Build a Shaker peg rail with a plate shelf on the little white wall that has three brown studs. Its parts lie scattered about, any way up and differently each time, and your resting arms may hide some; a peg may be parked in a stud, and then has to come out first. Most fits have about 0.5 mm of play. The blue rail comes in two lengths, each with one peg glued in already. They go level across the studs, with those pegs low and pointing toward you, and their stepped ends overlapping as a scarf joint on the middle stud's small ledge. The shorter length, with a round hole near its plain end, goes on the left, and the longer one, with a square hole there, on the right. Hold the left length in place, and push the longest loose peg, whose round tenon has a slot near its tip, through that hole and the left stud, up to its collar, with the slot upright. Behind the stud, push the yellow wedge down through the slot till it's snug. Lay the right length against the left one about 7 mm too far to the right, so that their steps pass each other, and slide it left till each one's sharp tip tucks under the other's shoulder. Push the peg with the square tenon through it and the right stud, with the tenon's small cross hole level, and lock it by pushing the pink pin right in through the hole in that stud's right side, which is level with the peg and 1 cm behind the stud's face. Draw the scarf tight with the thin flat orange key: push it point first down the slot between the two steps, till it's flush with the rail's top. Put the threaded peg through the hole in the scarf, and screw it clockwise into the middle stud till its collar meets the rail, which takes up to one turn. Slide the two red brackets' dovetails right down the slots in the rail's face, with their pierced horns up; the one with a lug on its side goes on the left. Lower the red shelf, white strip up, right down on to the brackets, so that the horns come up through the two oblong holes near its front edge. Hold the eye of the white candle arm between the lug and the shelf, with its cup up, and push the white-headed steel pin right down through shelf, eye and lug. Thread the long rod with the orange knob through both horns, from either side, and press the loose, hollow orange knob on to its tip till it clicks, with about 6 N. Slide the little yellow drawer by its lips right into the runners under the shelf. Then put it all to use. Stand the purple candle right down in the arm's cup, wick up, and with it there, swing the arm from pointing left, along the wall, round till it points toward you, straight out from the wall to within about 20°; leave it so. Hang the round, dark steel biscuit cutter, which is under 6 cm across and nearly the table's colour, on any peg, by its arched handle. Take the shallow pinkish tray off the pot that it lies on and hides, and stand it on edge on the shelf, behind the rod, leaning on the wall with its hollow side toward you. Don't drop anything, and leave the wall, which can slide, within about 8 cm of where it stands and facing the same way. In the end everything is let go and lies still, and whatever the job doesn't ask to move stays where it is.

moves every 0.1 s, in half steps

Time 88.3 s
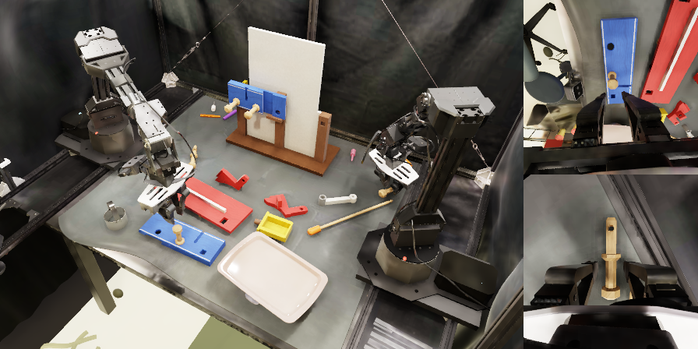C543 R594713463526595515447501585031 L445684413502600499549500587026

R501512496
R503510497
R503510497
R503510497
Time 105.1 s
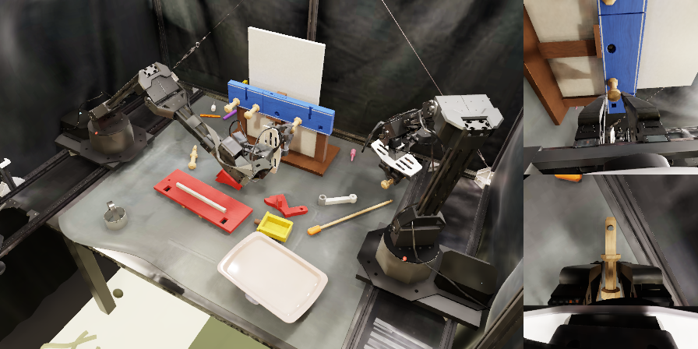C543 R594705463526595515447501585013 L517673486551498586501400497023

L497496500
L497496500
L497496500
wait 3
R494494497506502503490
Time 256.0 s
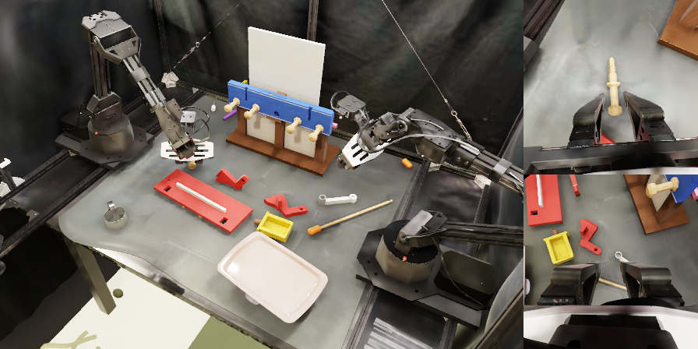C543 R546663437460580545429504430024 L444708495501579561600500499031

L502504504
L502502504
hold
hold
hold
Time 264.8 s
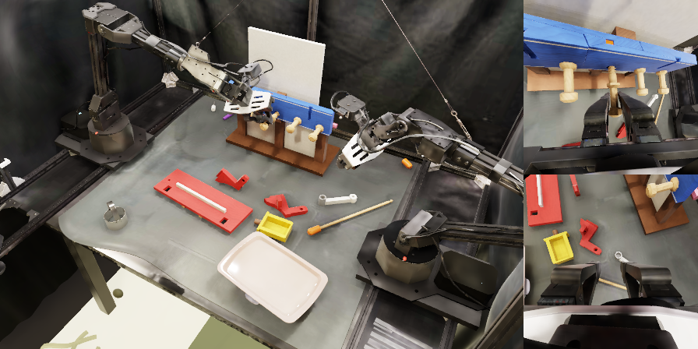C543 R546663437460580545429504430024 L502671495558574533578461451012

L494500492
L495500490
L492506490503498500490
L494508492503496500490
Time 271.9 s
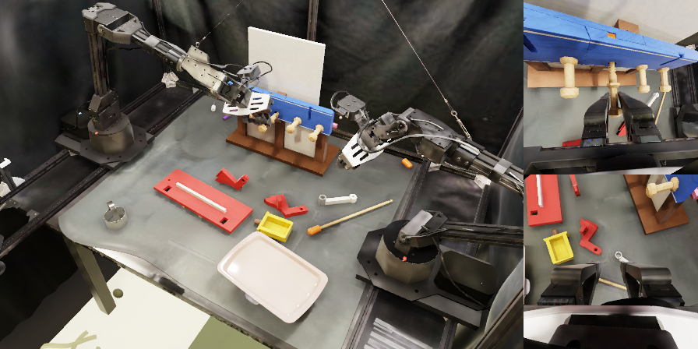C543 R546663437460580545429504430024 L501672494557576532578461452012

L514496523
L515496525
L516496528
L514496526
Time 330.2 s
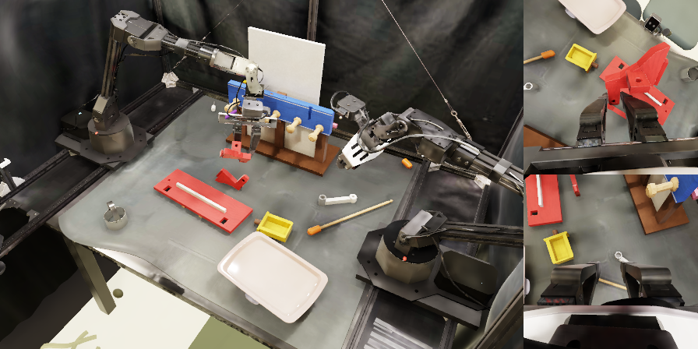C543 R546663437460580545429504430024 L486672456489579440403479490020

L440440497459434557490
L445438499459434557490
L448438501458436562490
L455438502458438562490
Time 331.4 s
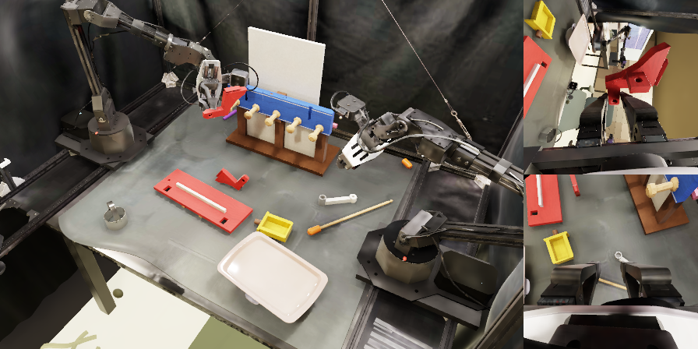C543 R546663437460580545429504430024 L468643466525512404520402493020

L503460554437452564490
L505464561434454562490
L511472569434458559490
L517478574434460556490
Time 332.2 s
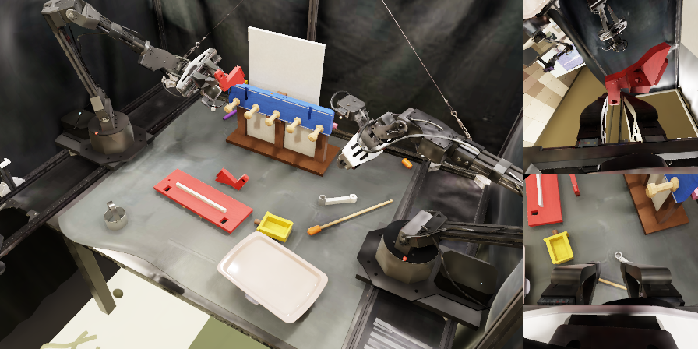C543 R546663437460580545429504430024 L471634489570476433556459572020

L528514585442472534490
L528520576449476530490
L523526561460482523490
L518532549470488519490
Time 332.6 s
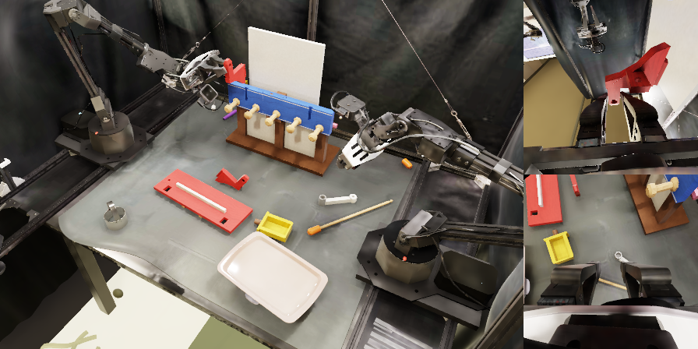C543 R546663437460580545429504430024 L475634500581471449550487586020

L512540532481492512490
L508544521489496509490
L505544512493498507490
L505548510493498507490
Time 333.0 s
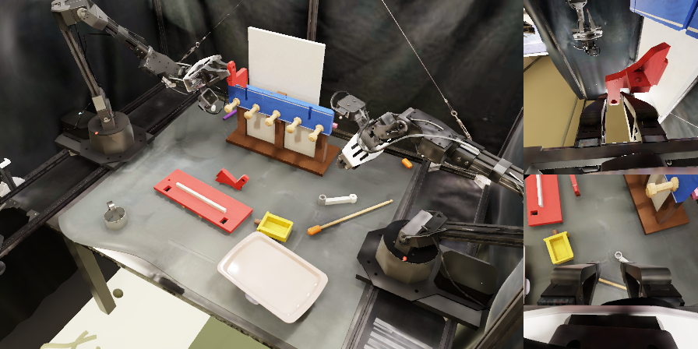C543 R546663437460580545429504430024 L476639503583471452549493587020

L505538507495498506490
L502526504495498506490
L500520503496498504490
L499518504496498504490
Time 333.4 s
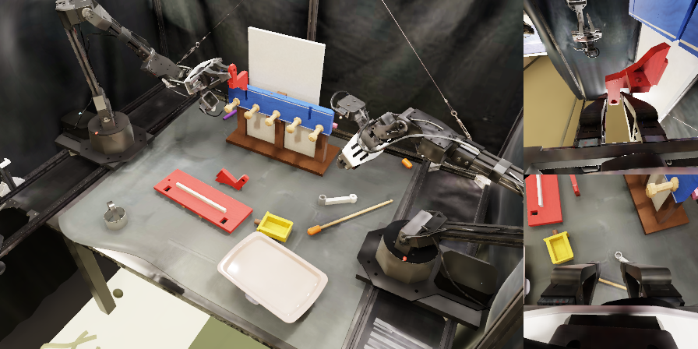C543 R546663437460580545429504430024 L477640503583471452548494587020

L499518501
L500520503496500504490
L499516501
L499508501
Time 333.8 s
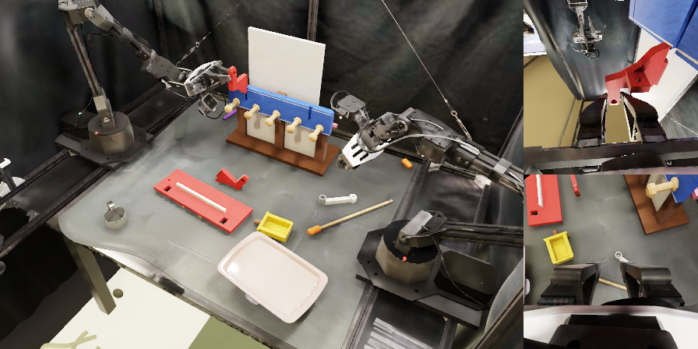C543 R546663437460580545429504430024 L477642503583472453548496587020

L500504503
hold
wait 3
L501500501
L503500506
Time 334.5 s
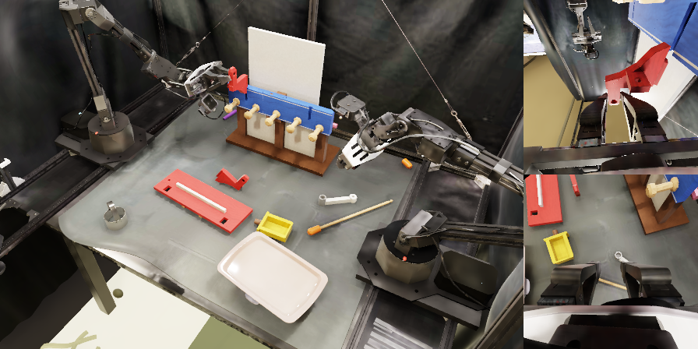C543 R546663437460580545429504430024 L477643504584472453548497588020

L503498508
L503496508
L506492508
L508492510
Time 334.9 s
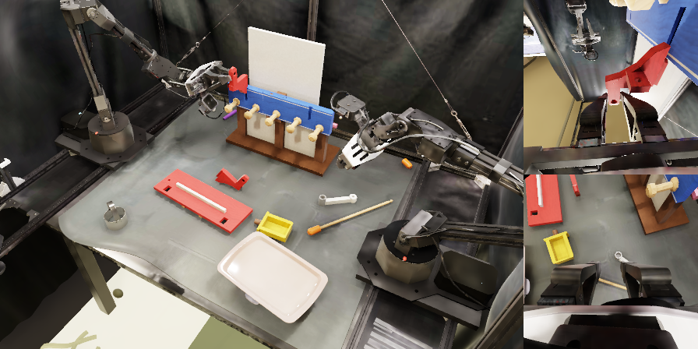C543 R546663437460580545429504430024 L477643505584473453548496588020

L506494505
L504498504
L503498503
L503498503
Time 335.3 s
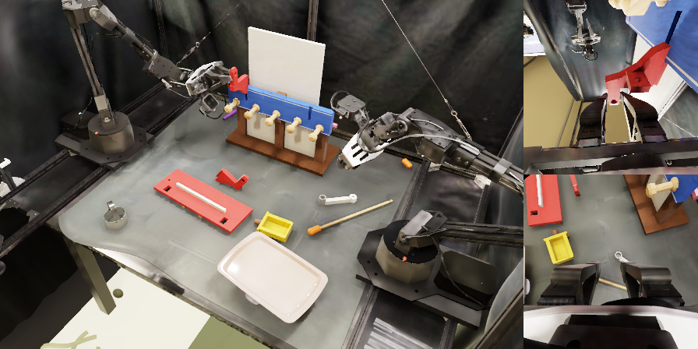C543 R546663437460580545429504430024 L477644506584473453548497588020

L503498500
L503500500
hold
L503502500
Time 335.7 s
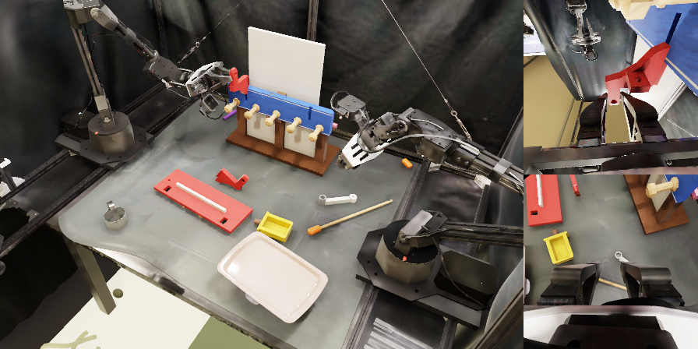C543 R546663437460580545429504430024 L477644506584472453548497587020

hold
L504502501
L503502503
L503504503
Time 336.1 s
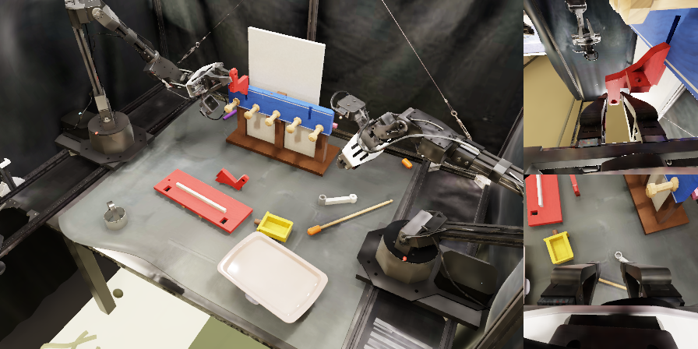C543 R546663437460580545429504430024 L477645506583472453549496587020

L504504501
L504506501
L504508501
L503510500500498503490
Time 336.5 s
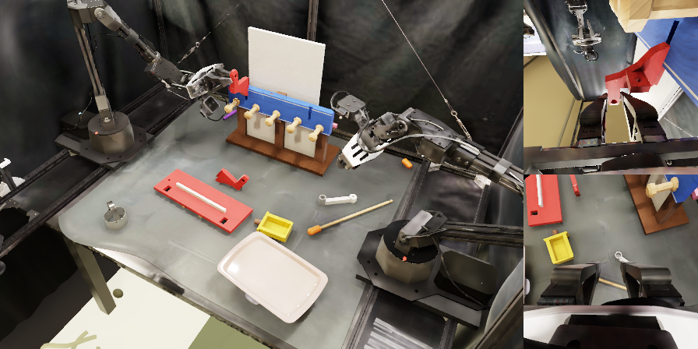C543 R546663437460580545429504430024 L477646506583472452549497587020

L501508499
L501508499
L501514499
L501518499
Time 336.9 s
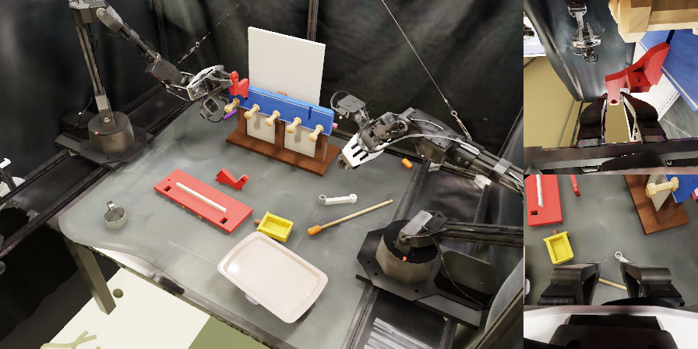C543 R546663437460580545429504430024 L478647506584473453548497588020

L500512497
L500514497
L500516497
L500514497
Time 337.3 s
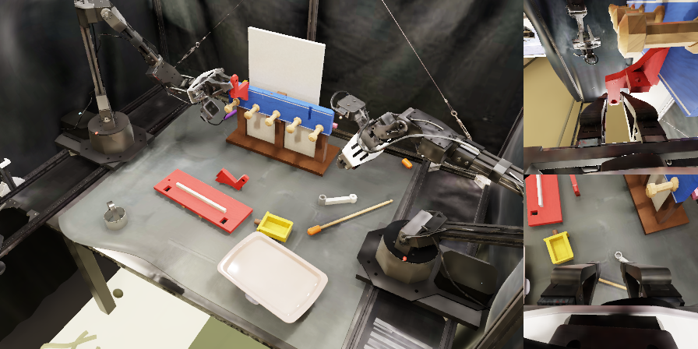C543 R546663437460580545429504430024 L478650506584473453548497588020

L498514496
L500516497
L500512497
L500514497
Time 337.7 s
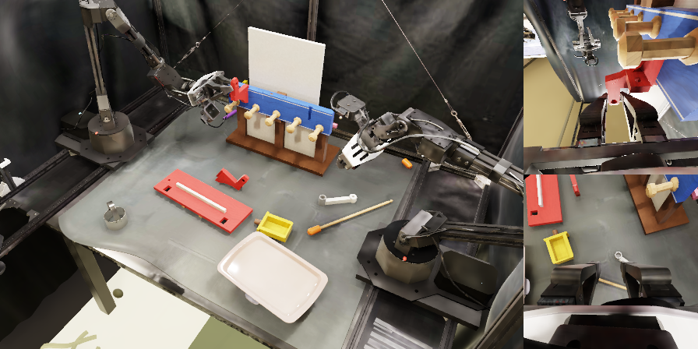C543 R546663437460580545429504430024 L478652506584473453548497588020

L500514497
L500512497
L498510496
L498512496500500503490
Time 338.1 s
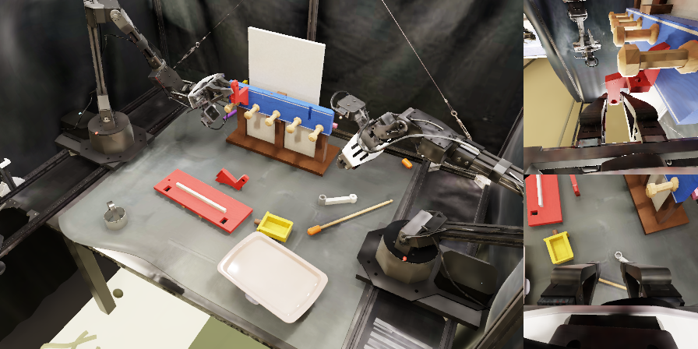C543 R546663437460580545429504430024 L478654506584473453548497588020

L499512499
L499510499
L498512496
L500516497499502504490
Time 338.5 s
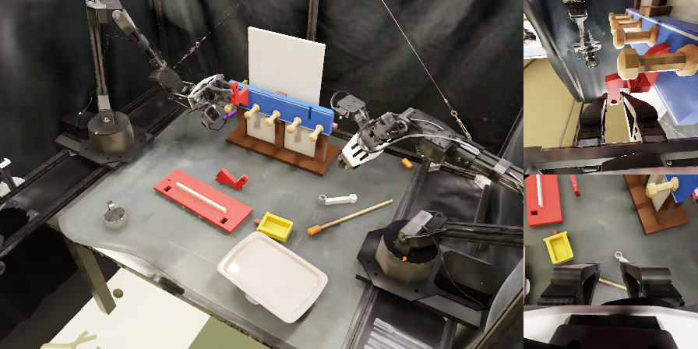C543 R546663437460580545429504430024 L478655505584472453548496588020

L500514497
L500514497499500507490
L501514499500500506490
L501512499
L500512497500502506490
L501512499500500506490
L501512499500500506490
L501514499499500507490
L501512499500500506490
L501512499500500506490
L500514497500502506490
R488506511503498503509 L500506500500500503514
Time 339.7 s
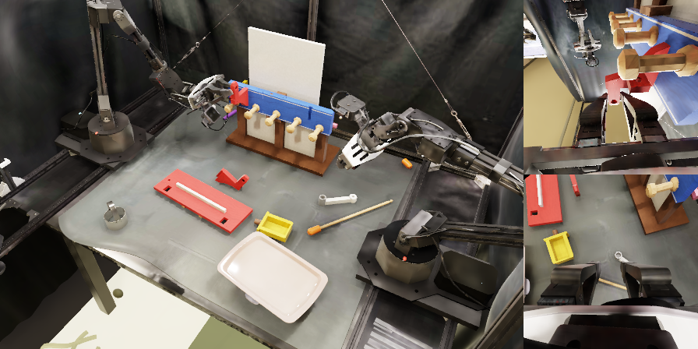C543 R546663438460580545429504430026 L478655505584471453548496588020

R476512521507498504509 L501500501500498500512
R454522542514496505505 L500500503500498500510
R435526557519496506500
R409534568523490507500 L493502502
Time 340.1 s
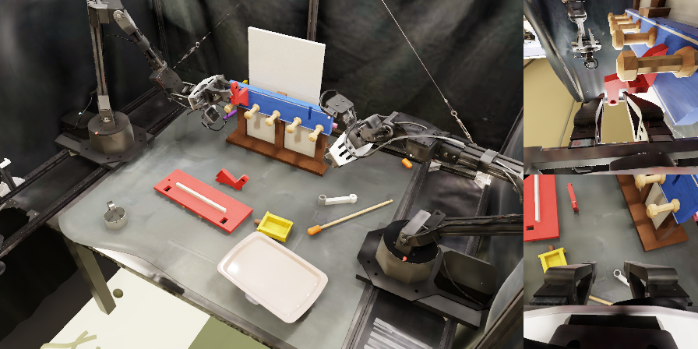C543 R538665446457574551430508429032 L478655506584472454547496588030

R391540574525486509500 L486504506
R379550563522480512500 L481506510
R374558550519478515500 L478506510
R371578529509472517500 L465510515
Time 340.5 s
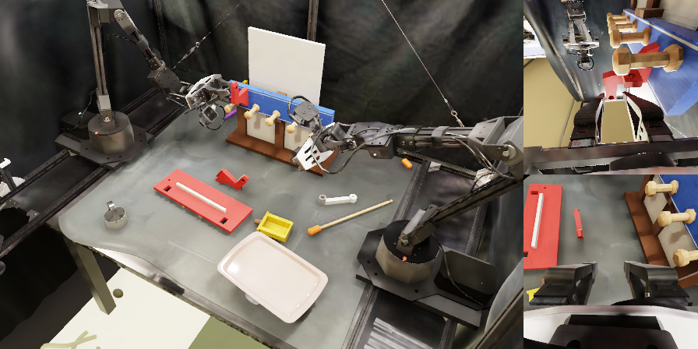C543 R517675457447565554436512424032 L475656508584471454547496588030

R366594514504466517500 L454512521
R390564514504472520500 L457510515507502498500
R413530516507480522500 L462506503514506499500
R433516515505484521500 L466496478532512494500
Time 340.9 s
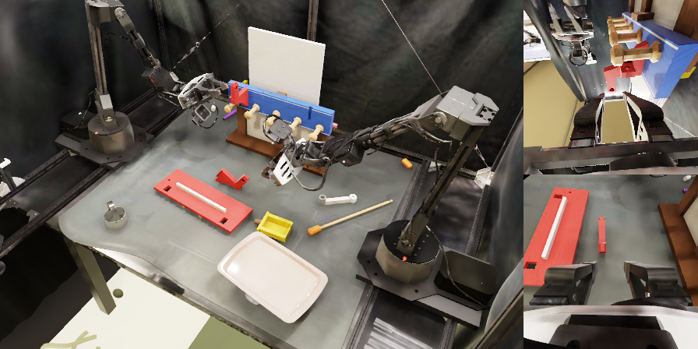C543 R499688460433559545448507415032 L468657511583473451548491587030

R444522517502488518500 L467484462550516489500
R458522516499492513500 L460482443567524482500
R465520515500496508500 L456482436578528476500
R475516513 L452488430582534474500
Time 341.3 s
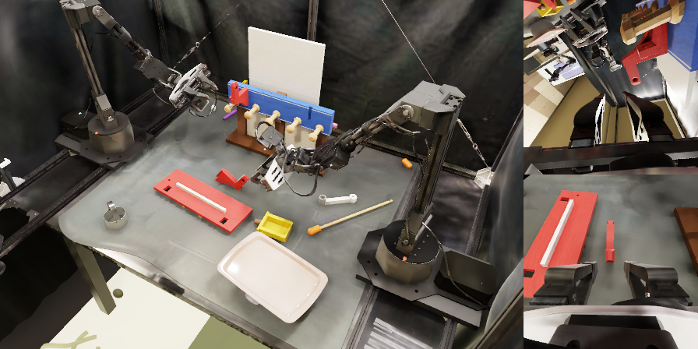C543 R492695461428556541452504412032 L461655502573488432556454569030

R481512512500500503500 L450494428584538473500
R488500508 L445506429582542474500
R493490505 L444510428581546473500
R494484503 L441518436581550470500
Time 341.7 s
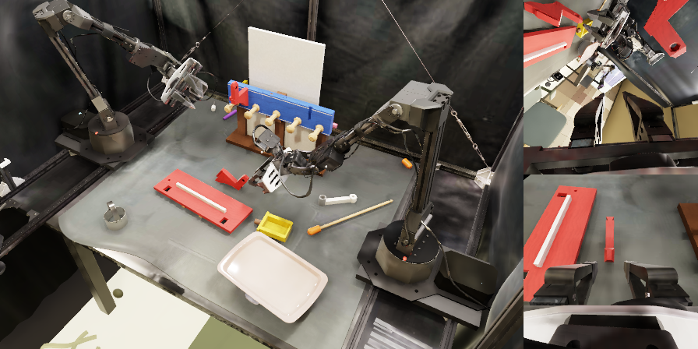C543 R491698462429557541452503412032 L452655491553515417558422523030

R494484503 L442522445581550470500
R494482503 L443524459582550469500
R496484502 L446524470582552466500
R496484502 L454522485584552460500
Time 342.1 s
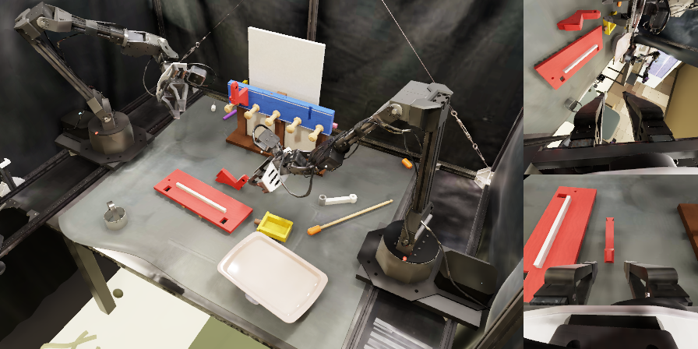C543 R490698463428556541452503412032 L442659484533548418542415467030

R496484502 L460520499586550456500
R499488501 L472510516587548452500
R499492501 L483502528585546447500
L493494534583544443500
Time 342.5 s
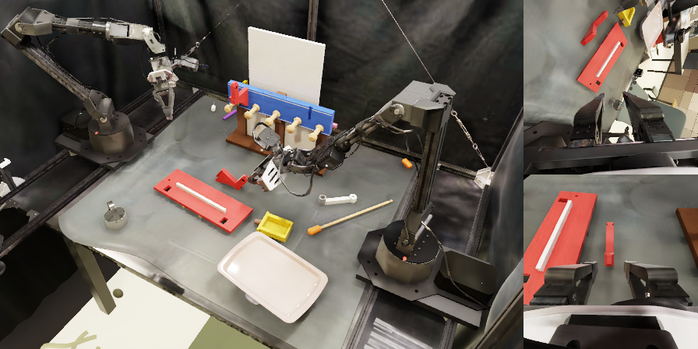C543 R490696463428555541452503412032 L435661486528576442505438422030

L498488538580544441500
L497486533571540443500
L494486530562538449500
L491498525550532459500
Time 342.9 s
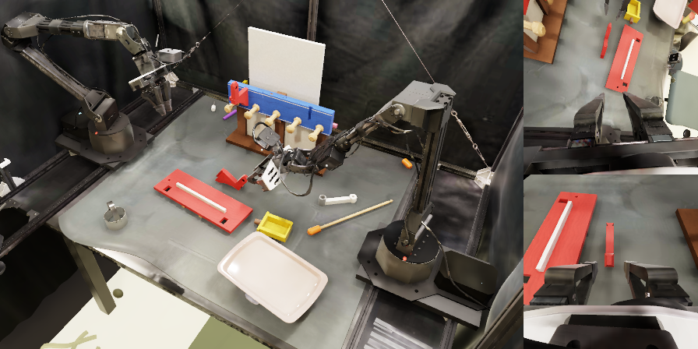C543 R490696463428555542452503412032 L432659490542584467470478407030

L488508519541526467500
L492510515530518476500
L493508510520514481500
L500502506511508488500
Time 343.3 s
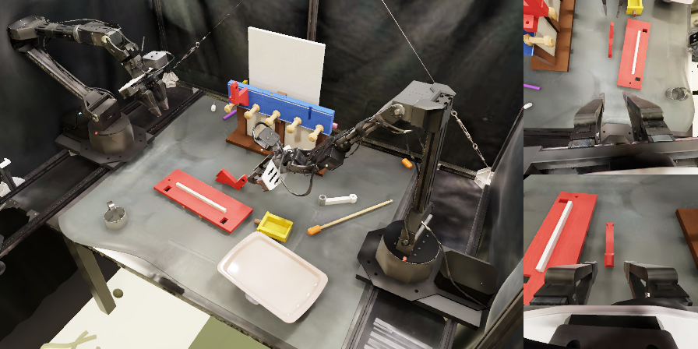C543 R490696463428555542452503412032 L429661492550583475459498409030

L506498503504504493500
L508496500
L508498497
L508496497
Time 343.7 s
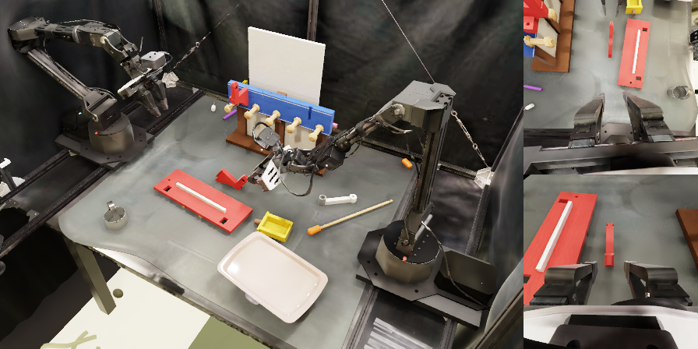C543 R490696463428555542452503412032 L429661492551583475458499409030

L510496498
L507498498
L506498500
hold
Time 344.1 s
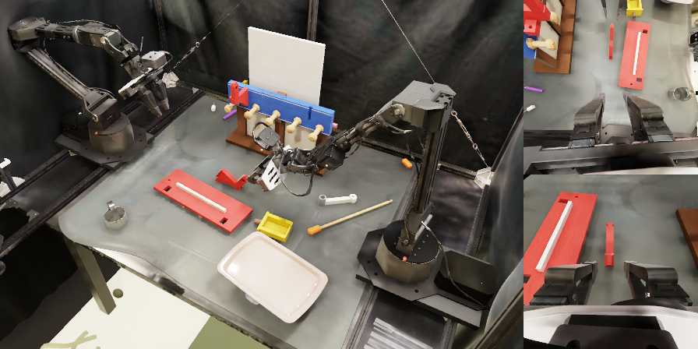C543 R490696463428555542452503412032 L429661492551582475457500409030

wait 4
R497506503
R493510502
R490514505
R490518505
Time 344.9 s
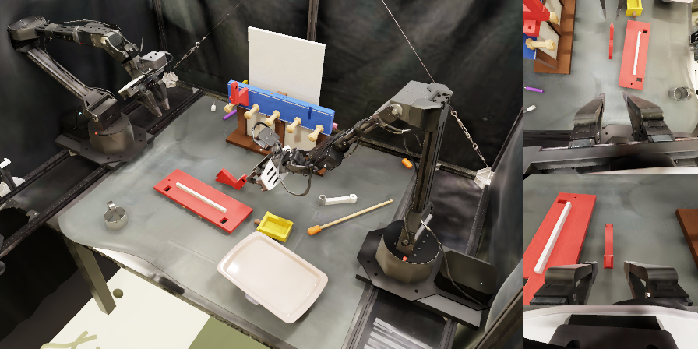C543 R489697464428555542452503413032 L429661492551582475457500410030

R489518503
R489518503
R487518502
R487518502
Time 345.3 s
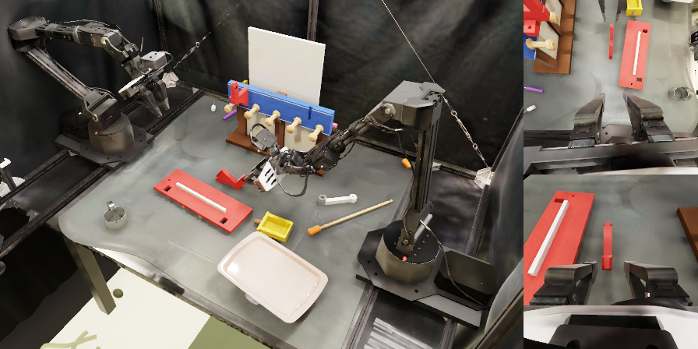C543 R488699465428555542451503413032 L429661492551582475457500410030

R487520499
R489518501
R486516501
R487518499
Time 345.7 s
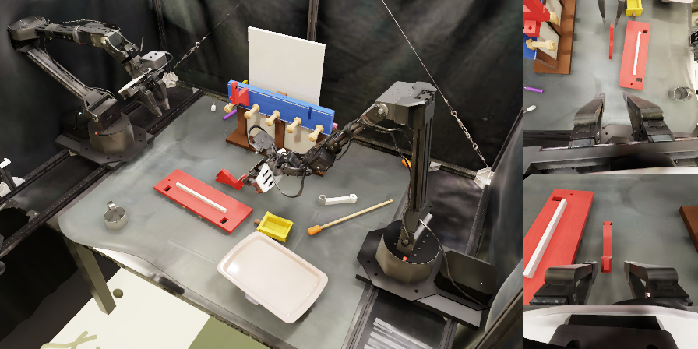C543 R486701466428555542451503413032 L429661492551582475457500410030

R487518499
R487518499
R486516501
R487518502
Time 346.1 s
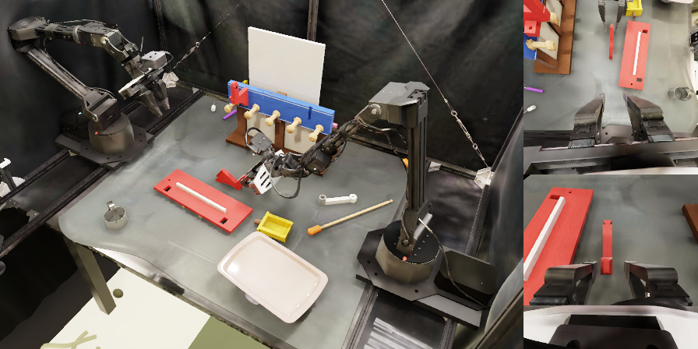C543 R485703467428555542451503413032 L430661492551582475457500410030

R487518499
R490514499
R490514499
R487516499
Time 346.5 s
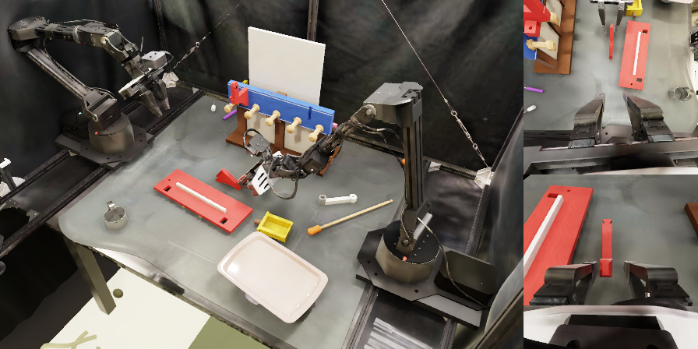C543 R483705467428555542451503413032 L430661492551582475457500410030

R491514498
R490514499
R489514498
R490514496
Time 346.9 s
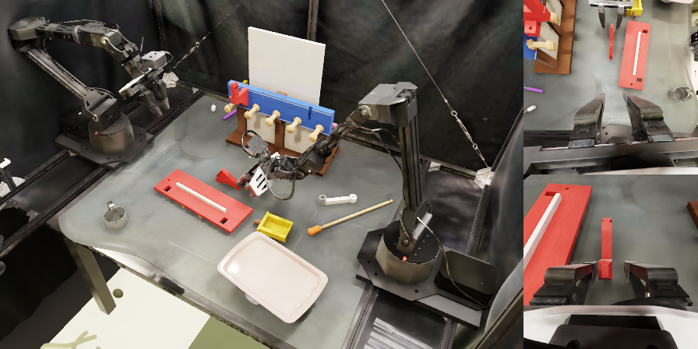C543 R482706468428555542451502413032 L430661492551582476457500410030

R493512496
R493510496
R494510497
R494510497
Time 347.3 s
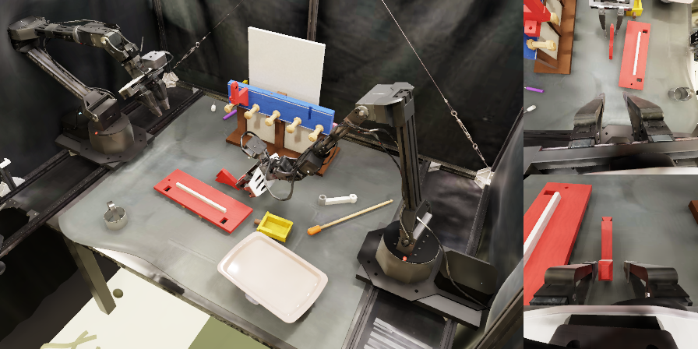C543 R482707468428555542451502413032 L430661492551582476457500410030

R494508497
R496506496
R496506496
R497506494
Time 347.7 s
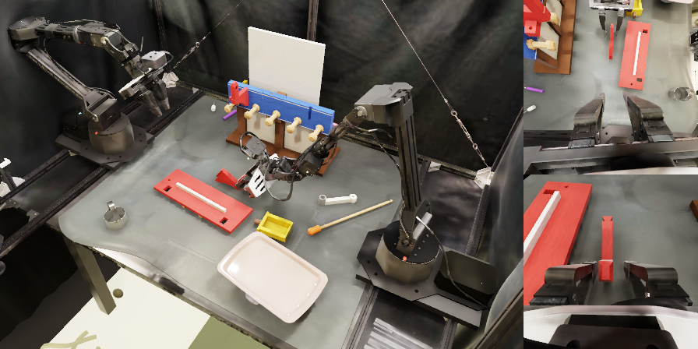C543 R481708468428555542452503413032 L430661492551582476457500410030

R497504494
hold
hold
hold
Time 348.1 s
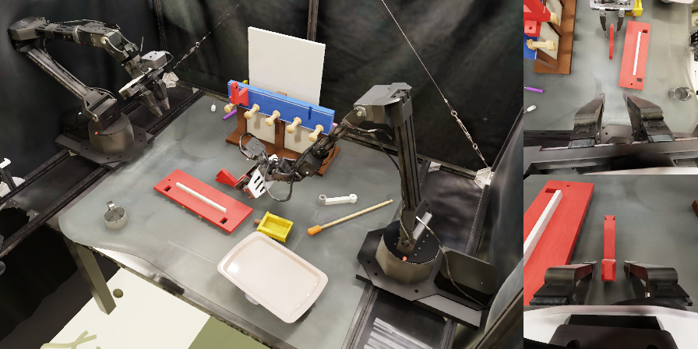C543 R481708468428555541452503412032 L430661492551582476457500410030

R500500500500500500467
R500500500500500500467
R500500500500500500481
R500500500500500500487
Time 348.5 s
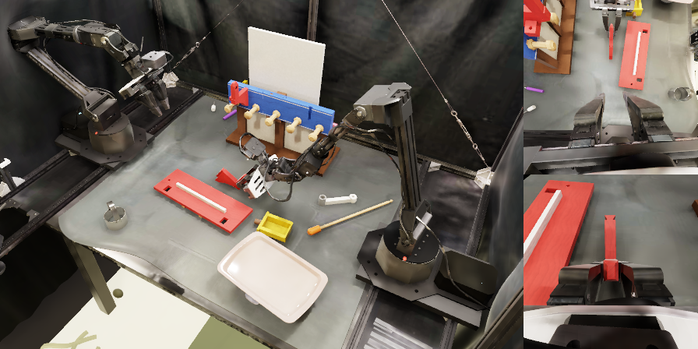C543 R481708468428555541452503412014 L430661492551582476457500410030

R500500500500500500487
R500500500500500500486
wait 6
R500492500
R501484499
R500468500
R501454501
R503446497500502500490
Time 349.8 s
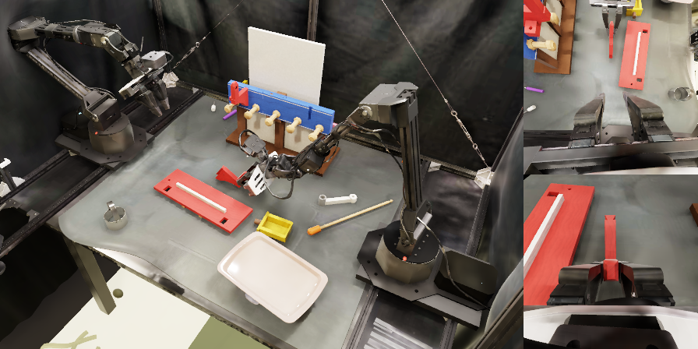C543 R481705468428556541452503412014 L430661492551582476457500410030

R506444497499502499490
R515438492496508496490
R522430490497512494490
R539398489491522495490
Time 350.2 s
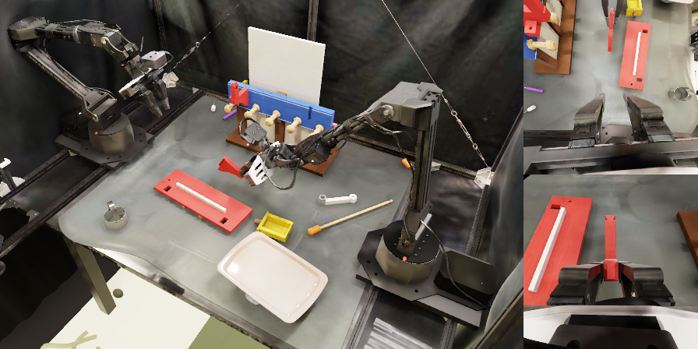C543 R484694467432559544447503415014 L430661492551582476457500410030

R556376491486532495490
R568388499477544493490
R567410512471552490490
R568422521465560488490
